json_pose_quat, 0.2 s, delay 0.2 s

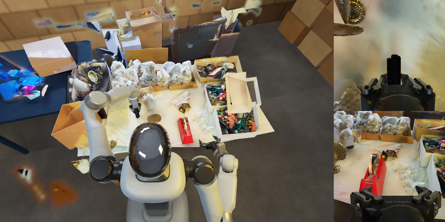R 302 -345 180, 78 21 -58, 27 -96 2, 102. L 578 171 59, 0 0 -100, -27 96 0, 32. Camera -199 -39 1368, 52 -3 -86, -2 -100 2
{"right": {"position": [0.302, -0.345, 0.180], "rotation": [0.053, -0.881, -0.127, -0.453], "gripper": 0.102}, "left": {"position": [0.578, 0.171, 0.059], "rotation": [0.002, -0.138, 0.990, 0.000], "gripper": 0.032}}

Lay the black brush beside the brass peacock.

{"left": {"position": [0.574, 0.166, 0.067], "rotation": [0.000, -0.136, 0.991, 0.001], "gripper": 0.010}}
